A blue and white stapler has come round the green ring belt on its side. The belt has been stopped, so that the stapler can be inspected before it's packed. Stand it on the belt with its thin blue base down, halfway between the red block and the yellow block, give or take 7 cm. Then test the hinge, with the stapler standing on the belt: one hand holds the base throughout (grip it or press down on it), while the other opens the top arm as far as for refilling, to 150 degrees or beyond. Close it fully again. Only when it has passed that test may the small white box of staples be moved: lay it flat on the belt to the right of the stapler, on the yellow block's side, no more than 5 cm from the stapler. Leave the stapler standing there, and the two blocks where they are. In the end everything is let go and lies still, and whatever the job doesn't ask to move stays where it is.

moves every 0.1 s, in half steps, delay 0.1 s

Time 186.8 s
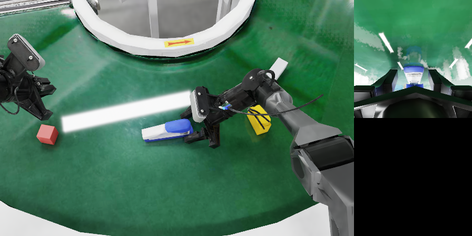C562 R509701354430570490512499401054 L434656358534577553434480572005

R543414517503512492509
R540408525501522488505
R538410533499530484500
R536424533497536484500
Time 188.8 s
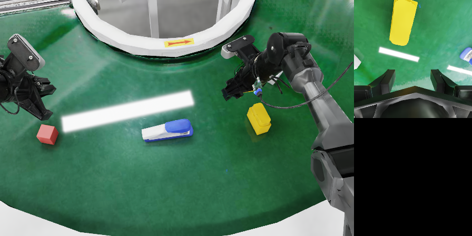C562 R542686373476595519415490448062 L434655358534577553434480572005

R539466547517546487500
R536464549519546489500
R536464549521544490500
R536462549523544490500
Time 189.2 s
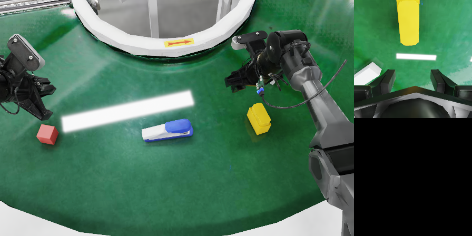C562 R548686377488597523404495473062 L434655358534577553434480572005

R536460549523544488500
R536458551527544488500
R536456551527544488500
R538454549529542488500
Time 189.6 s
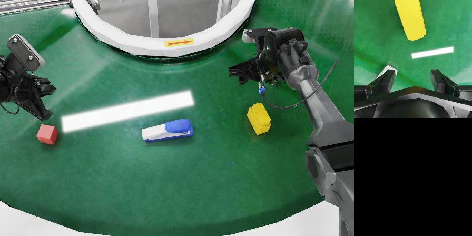C562 R554687381500596527400500500062 L434655358534577553434480572005

R538452551531542488500
R540452549531542488500
R540452551533542488500
R540452549535540489500
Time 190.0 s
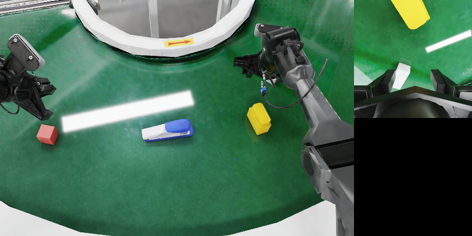C562 R560688385511594531404503527062 L434655358534577553434480572005

R539450547533536488500
R529448544531524488500
R525446542531518488500
R523446538529516486500
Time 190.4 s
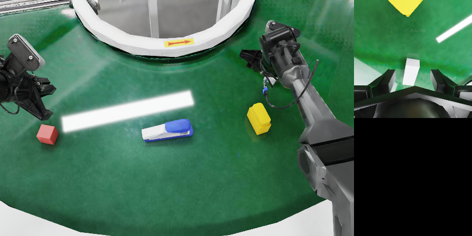C562 R565689388521592533412503548062 L434655358534577553434480572005

R523444538529514486500
R521444540529514486500
R515442537527508488500
R517442535527506488500
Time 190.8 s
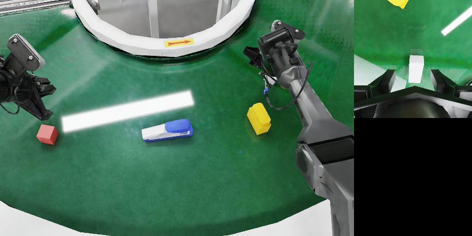C562 R568690390526590534419502558062 L434655358534577553434480572005

R519442534527508486500
R516442533525504486500
R512442531523498486500
R508440531521494488500
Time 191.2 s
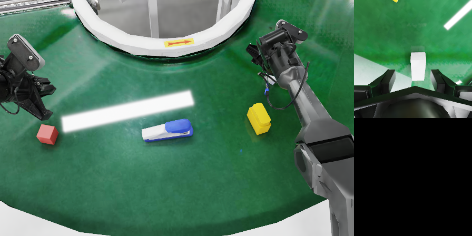C562 R570690390529589534423501564062 L434655358534577553434480572005

R506438531521492488500
R506438531521492486500
R506438529521492486500
R506438529521492488500
R506438529521492488500
R506438529519492487500
R506438529521492488500
R506438529521492488500
R506440529519492487500
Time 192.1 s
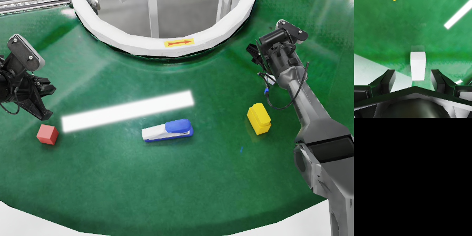C562 R570690391530589535424500564062 L434655358534577553434480572005

R506438529519492487500
R506438529519492487500
R506440527519492485500
R506440527519492485500
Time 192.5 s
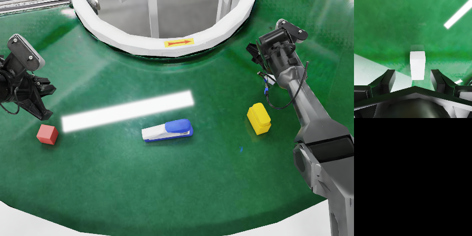C562 R570690391530589535424500565062 L434655358534577553434480572005

R506440527519492487500
R506440525519492487500
R506440525519492487500
R506442527519492487500
R506440527519492487500
R500500500500500500500
hold
R504490504
R511468515511496491500
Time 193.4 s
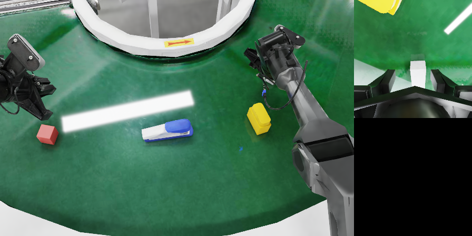C562 R568695388527592529425501566062 L434655358534577553434480572005

R514452523515496489500
R523410542530492480500
R529370560542486473500
R528376558540486473500
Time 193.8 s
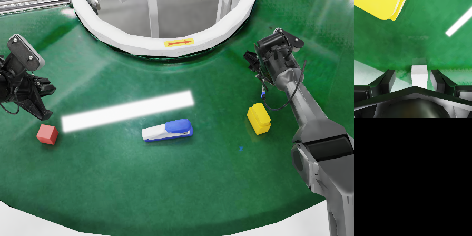C562 R569695388528592529425502566062 L434655358534577553434480572005

R518388550536488479500
R511408537529490484500
R510422533525490486500
R508424533523490486500
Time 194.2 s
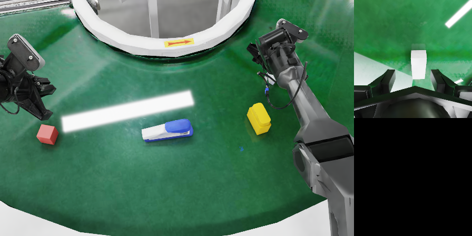C562 R571690391531588535424501565062 L434655358534577553434480572005

R508428531523492486500
R510428529523492486500
R508428529523492486500
R508430529521492486500
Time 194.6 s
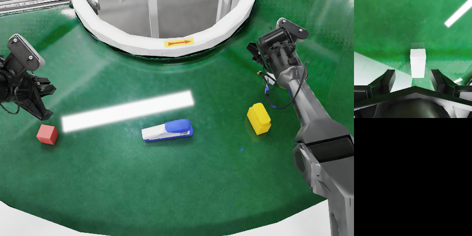C562 R571689392531588536423501564062 L434655358534577553434480572005

R508428531523492488500
R508428531523492488500
R508430529521490486500
R508430529521492486500
R508430529521492488500
R508428529523492488500
R508430529521492486500
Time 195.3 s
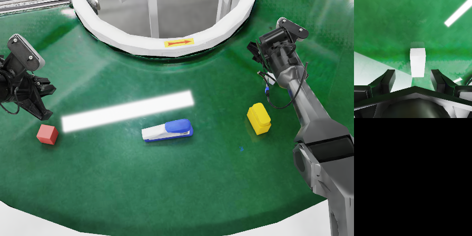C562 R571689392531588536423500564062 L434655358534577553434480572005

R508432527521492486500
R508432529521492488500
R508432527521492488500
R508432527521492486500
R508432527521492486500
R508432527521492488500
R508432527521492488500
R508432527521492486500
R508432527521492486500
R508432527521492488500
R508432527521492488500
R508432527521492486500
R508432527521492486500
R508432527521492488500
R508432527521492488500
R508432527521492486500
R508432527521492486500
R508432527521492488500
R508432527521492488500
R508432527521492486500
R508432527521492486500
R508432527521492488500
R508432527521492488500
R508432527521492486500
R508432527521492486500
R508432527521492488500
R508432527521492488500
R508432527521492486500
R508432527521492486500
R508432527521492488500
R508432527521492488500
R508432527521492486500
R508432527521492486500
R508432527521492488500
R508432527521492488500
R508432527521492486500
R508432527521492486500
R508432527521492488500
R508432527521492488500
R508432527521492486500
R508432527521492486500
R500500500500500500500
hold
R504490504
R511468515511496491500
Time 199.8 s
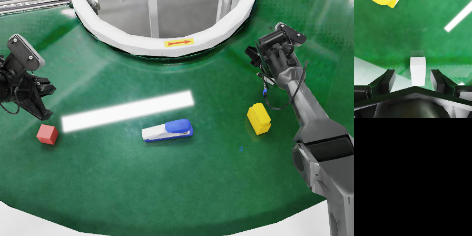C562 R569694389528591531425501566062 L434655358534577553434480572005

R514452523515496489500
R514452521515496489500
R517416535527492484500
R522382550538488477500
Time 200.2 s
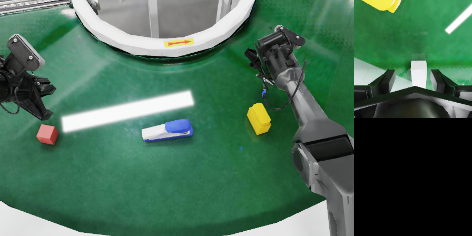C562 R569694389528591530425502566062 L434655358534577553434480572005

R520388548536488479500
R513410539527490482500
R506432529521492488500
R504444524517492489500
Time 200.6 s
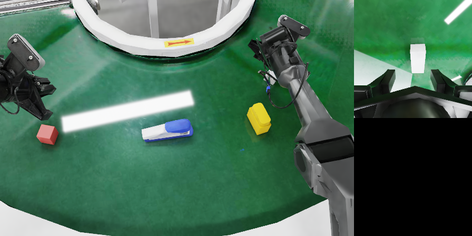C562 R571687393532587538423500564062 L434655358534577553434480572005

R504450520517492489500
R504448520517492489500
R504448522517492489500
R504446522517492489500
